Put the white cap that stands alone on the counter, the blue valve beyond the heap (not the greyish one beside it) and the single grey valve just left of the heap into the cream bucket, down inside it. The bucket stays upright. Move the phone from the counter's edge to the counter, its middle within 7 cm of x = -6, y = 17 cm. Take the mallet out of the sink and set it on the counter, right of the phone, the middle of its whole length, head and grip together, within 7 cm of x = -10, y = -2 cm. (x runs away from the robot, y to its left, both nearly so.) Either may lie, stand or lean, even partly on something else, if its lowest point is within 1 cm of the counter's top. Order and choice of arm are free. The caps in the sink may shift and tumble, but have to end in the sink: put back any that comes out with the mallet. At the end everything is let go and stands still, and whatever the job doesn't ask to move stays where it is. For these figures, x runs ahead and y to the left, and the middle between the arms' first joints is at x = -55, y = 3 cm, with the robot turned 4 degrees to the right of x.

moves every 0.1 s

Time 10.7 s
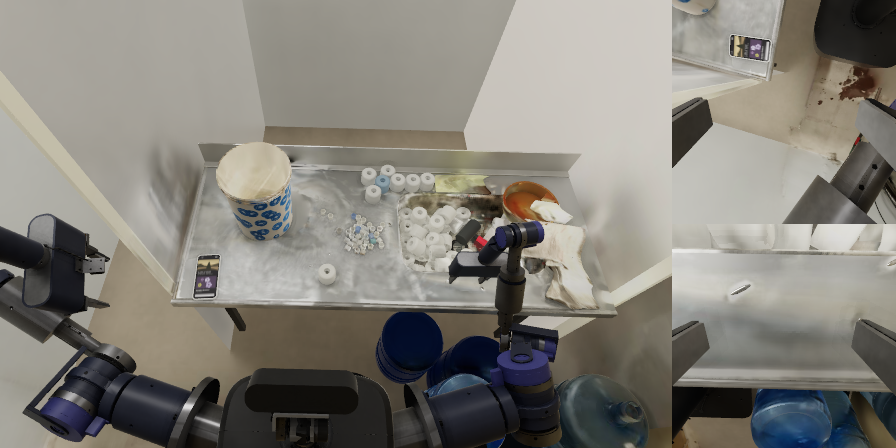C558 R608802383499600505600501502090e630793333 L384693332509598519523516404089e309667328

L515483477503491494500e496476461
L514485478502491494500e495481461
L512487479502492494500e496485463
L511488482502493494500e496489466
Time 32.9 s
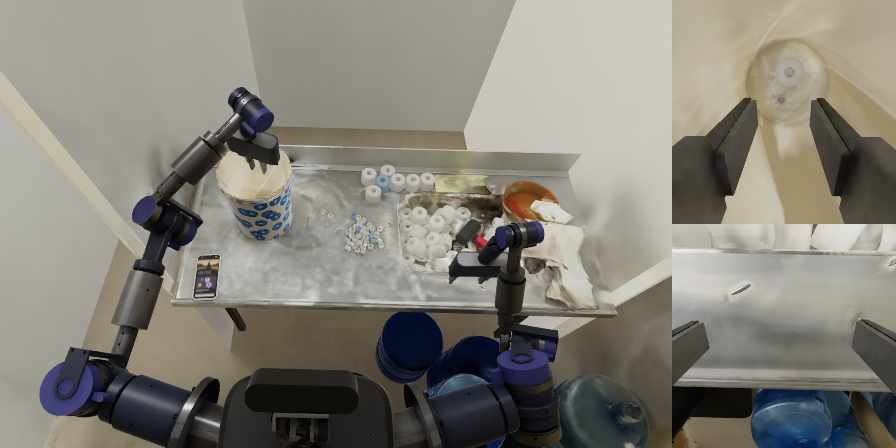C558 R608802383499600505600501502090e630793333 L441745451498599514595506468032e391705382

L501470499504493498500e500486498
L501488500501497499500e500494499
L501498500
hold
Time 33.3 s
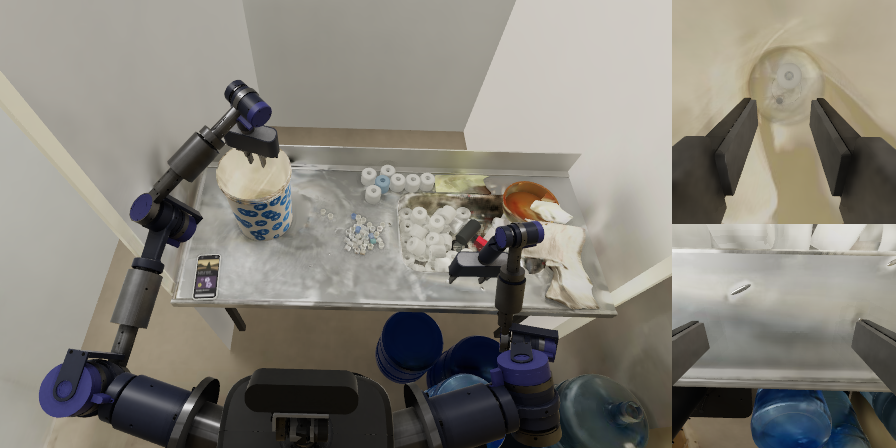C558 R608802383499600505600501502090e630793333 L442740451499599516596506473032e391702381

hold
hold
L502499501501499499500e500501500
L508499502501496497500e502501500
L517499502501492494500e505501500
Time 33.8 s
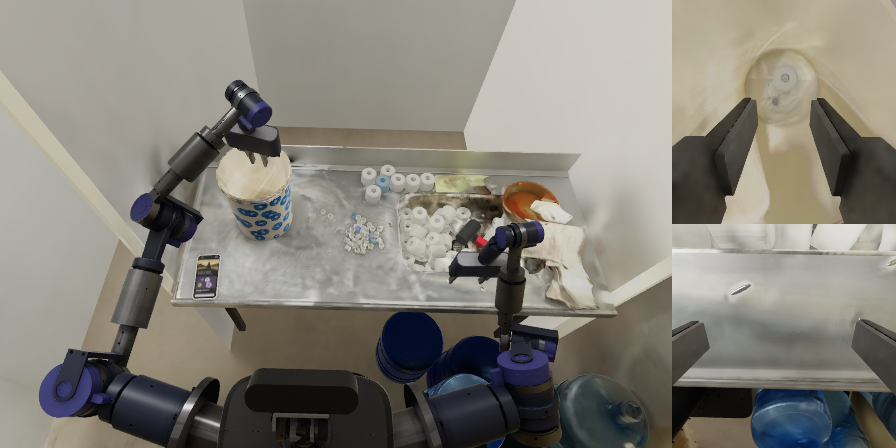C558 R608802383499600505600501502090e630793333 L444739451501599517597503477032e392702381

L525498503502488492500e508502500
L531497504502485490500e511504499
L536496504501482487500e512504499
L540496504500481486500e513505499
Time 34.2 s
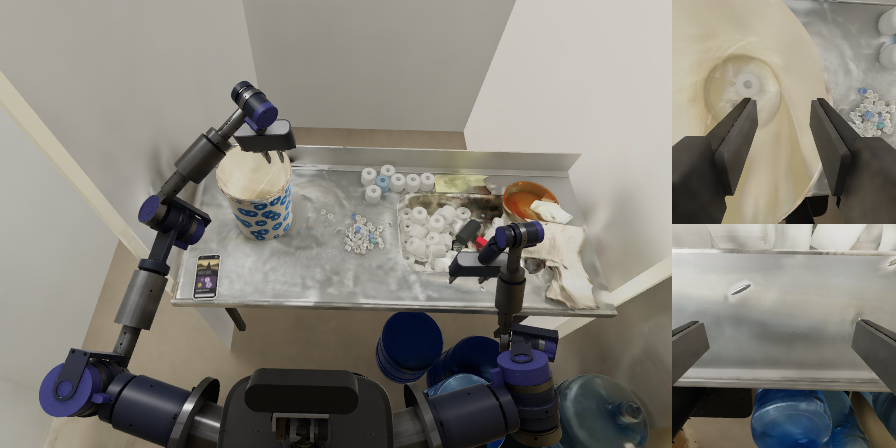C558 R608802383499600505600501502090e630793333 L458738453513597520599487502032e396703381

L541495504499480485500e514505499
L541494502499480485500e513506499
L539494501498481485500e512506499
L536495501496482486500e512505498
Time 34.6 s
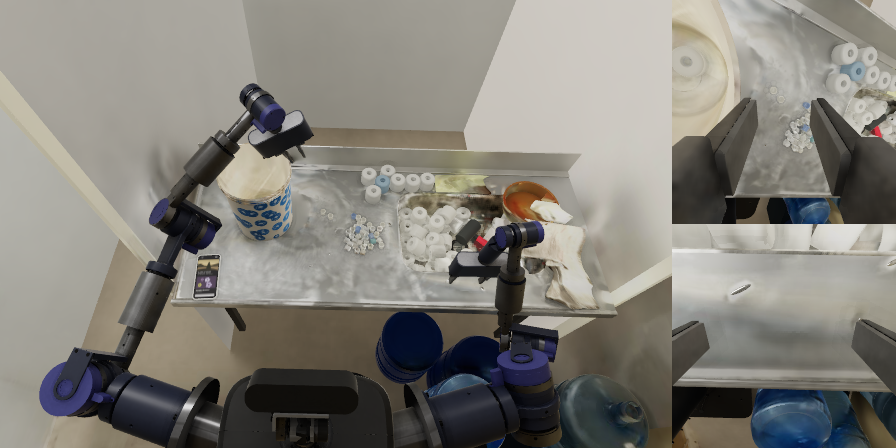C558 R608802383499600505600501502090e630793333 L474735454527593523588466532032e402705380

L532495500496484487500e512504498
L527495499496487489500e509504499
L520497499497491492500e507502499
L512498500498495496500e505501499
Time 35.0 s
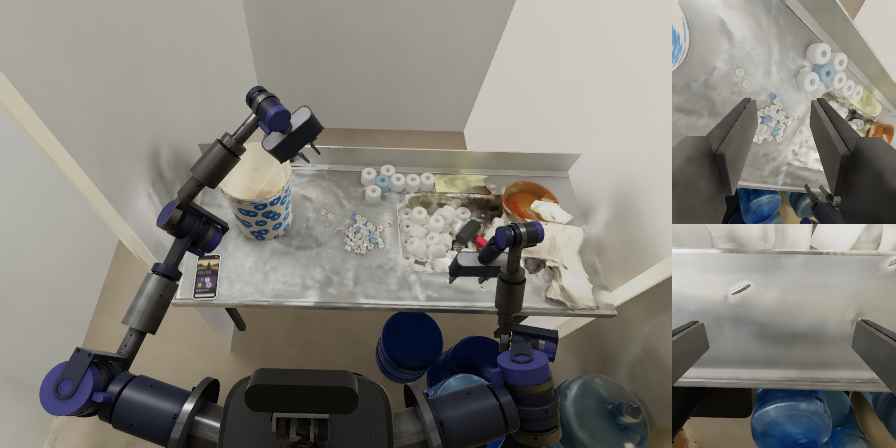C558 R608802383499600505600501502090e630793333 L484734454536590524576457548032e405707380

L504499500e503500499
hold
hold
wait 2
L504508502500498499500e501506500
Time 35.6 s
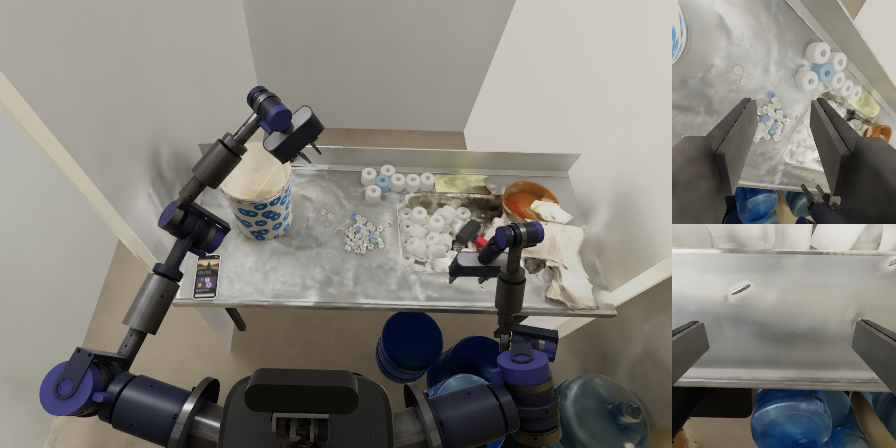C558 R608802383499600505600501502090e630793333 L485734454536590524575457550032e407708379

L513529504498493499500e506518499
L523557506496487498500e514531497
L533578504495483497500e518544494
L539593498495481496500e521552490
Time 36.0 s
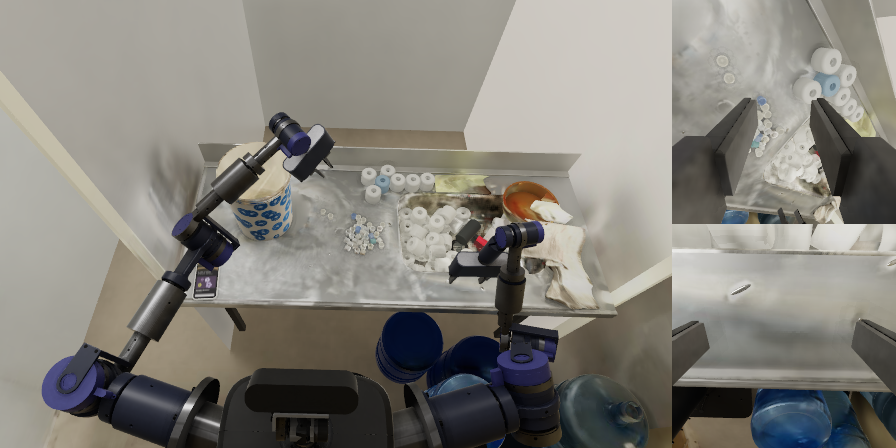C558 R608802383499600505600501502090e630793333 L496759456535590527560457567032e412721377

L542597490495481495500e521555486
L540594484494482494500e520553483
L537582479495485494500e519546482
L530564479496489495500e514535484
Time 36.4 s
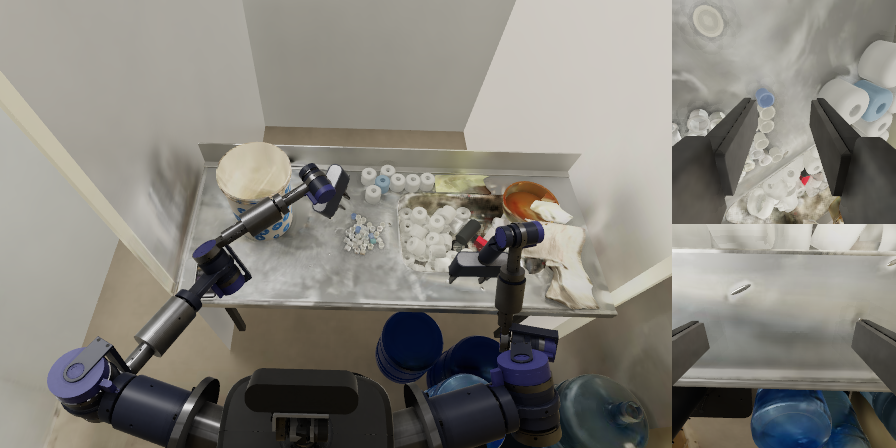C558 R608802383499600505600501502090e630793333 L512795450535589529537459583032e419740371

L518539486497494497500e509521489
L507514494e505507495
L502503498
hold
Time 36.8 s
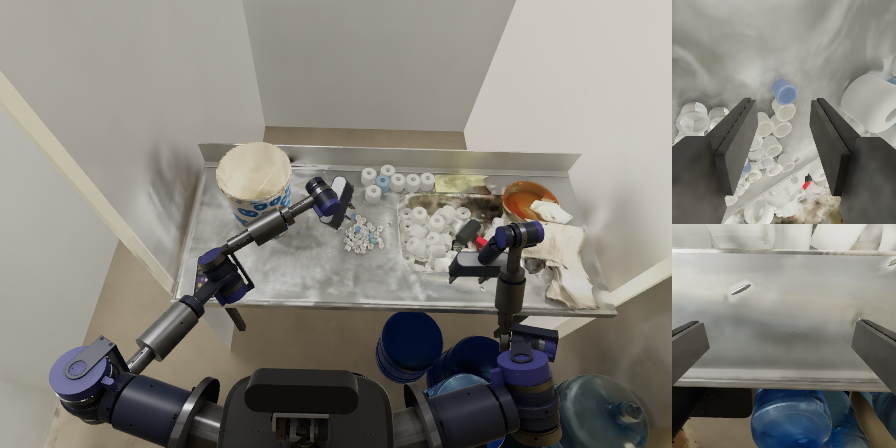C558 R608802383499600505600501502090e630793333 L515801447536589528534459585032e421745369

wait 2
L503505502e505499498
L509518507e516498493
L512527509501499499500e522497489
L510522506e517499491
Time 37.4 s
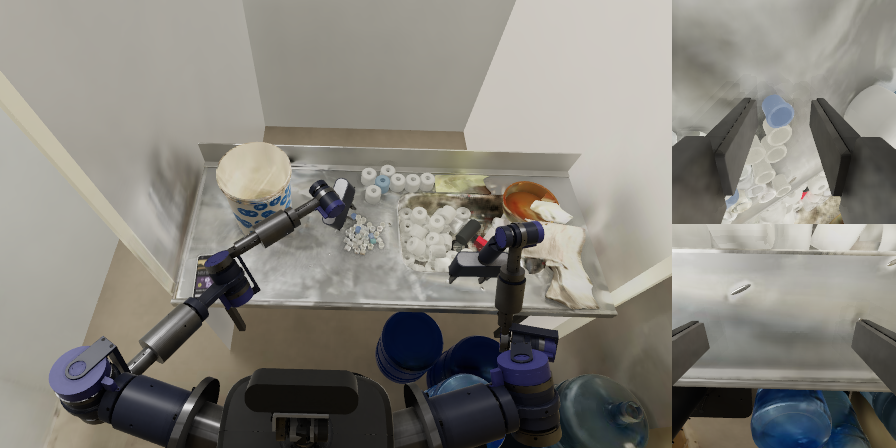C558 R608802383499600505600501502090e630793333 L518809451536588530532458585032e426745366

L504510502e509498496
L501502500
hold
hold
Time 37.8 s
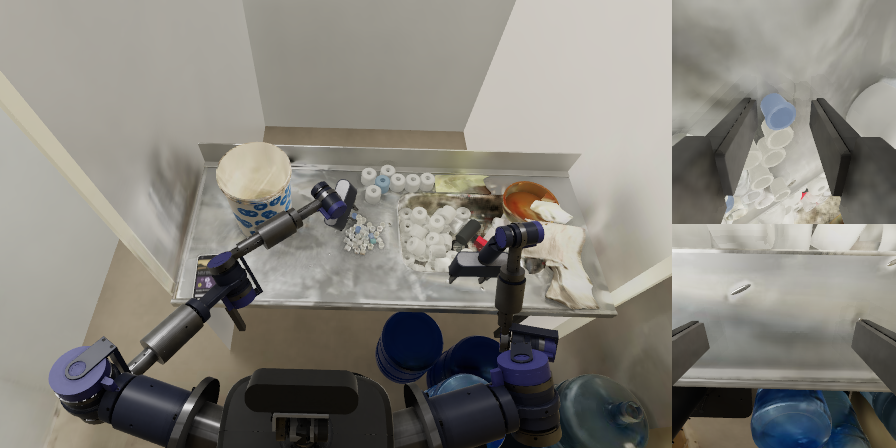C558 R608802383499600505600501502090e630793333 L519809451536588530532458585032e428744366

hold
hold
L500500499500500500480
L500500500500500500480
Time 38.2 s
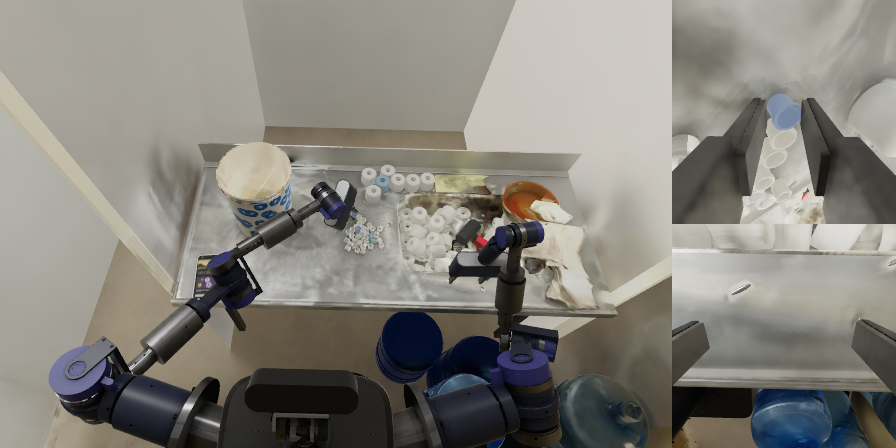C558 R608802383499600505600501502090e630793333 L519810451536588530532458585021e428744366

L499501501500499500492
L500500499500500500493
L500500499500500500493
hold
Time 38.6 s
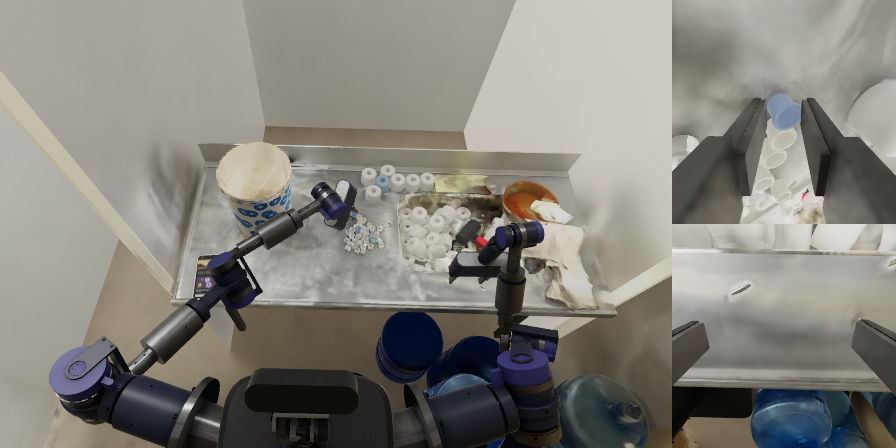C558 R608802383499600505600501502090e630793333 L519810451536588530532458585021e428744366

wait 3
L496492502500501502490e501494502
L486470507502505505490e497482508
L474440512503509509490e490468515
L461416514504512512490e486453519
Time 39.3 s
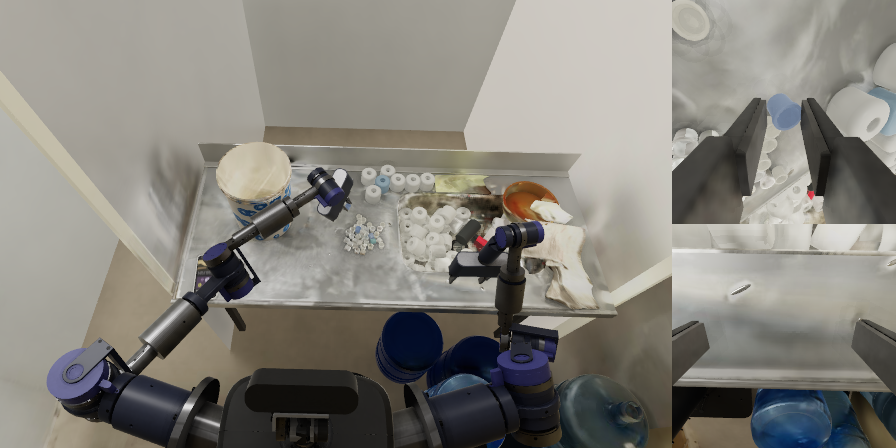C558 R608802383499600505600501502090e630793333 L510794453529591529544460580021e425735370

L453399509504514514490e482445519
L446392501504516515490e479441516
L446393493504516514490e477441512
L449405489503513513490e479447508
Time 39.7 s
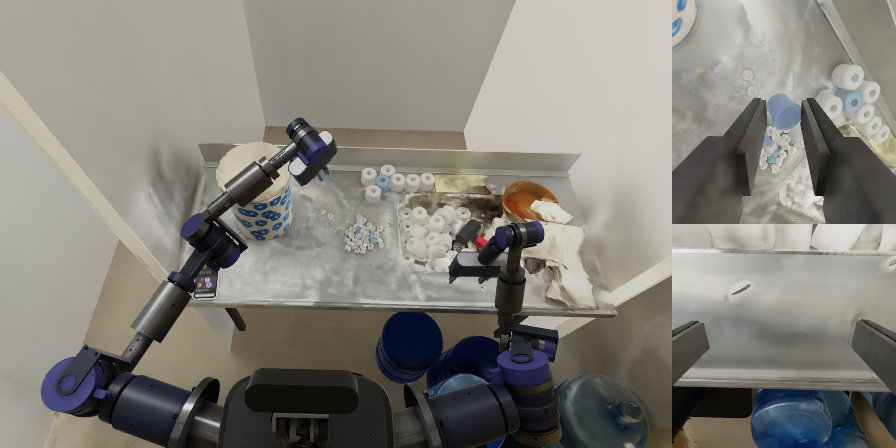C558 R608802383499600505600501502090e630793333 L489751453516594528569468565021e418713376

L458426487502510510490e484457503
L474454490501506506490e489474501
L490482496500502502490e496490500
L498496500
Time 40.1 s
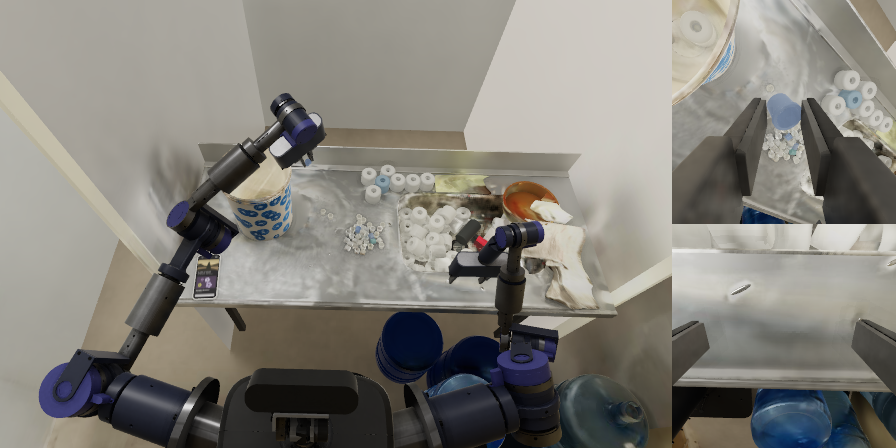C558 R608802383499600505600501502090e630793333 L480735449511595529576473559021e414702377

hold
hold
hold
L487500498498502502490e493500502
L456501492493507506490e477499507
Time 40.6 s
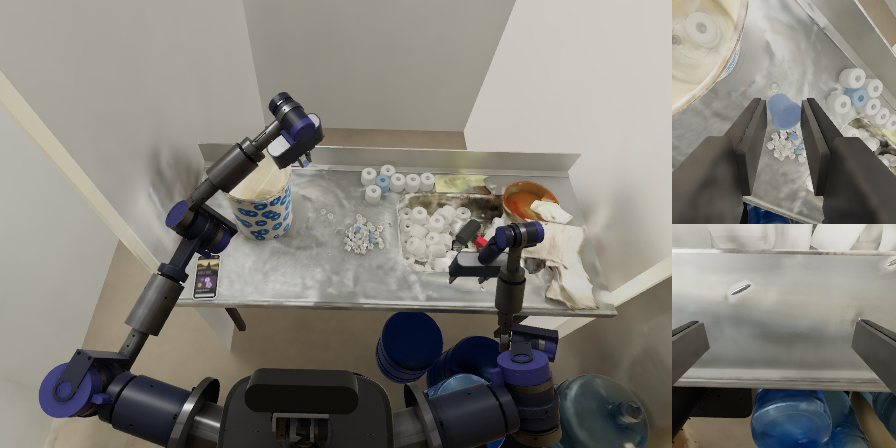C558 R608802383499600505600501502090e630793333 L478735449511596527578475558021e413702377

L423499485488511509490e459499511
L407497479484514510490e450498511
L414495477485514508490e454498508
L442495483490509504490e467500504
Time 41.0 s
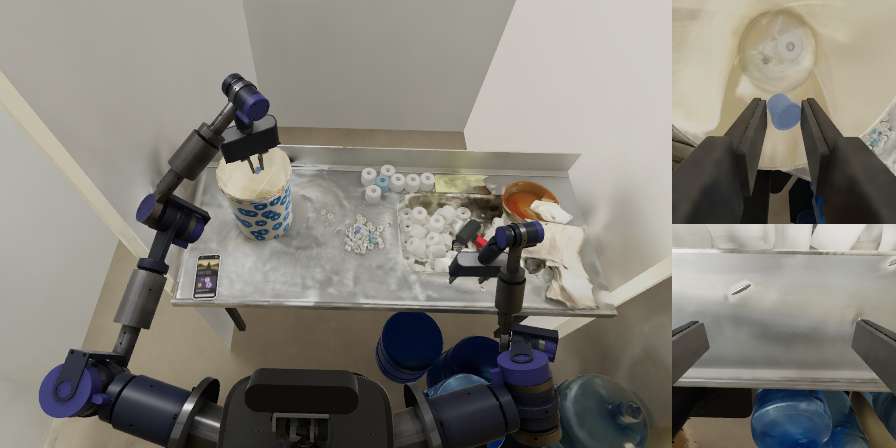C558 R608802383499600505600501502090e630793333 L441734440500600505590498543021e394702381

L476497493496503501490e486499501
L496500498
hold
hold
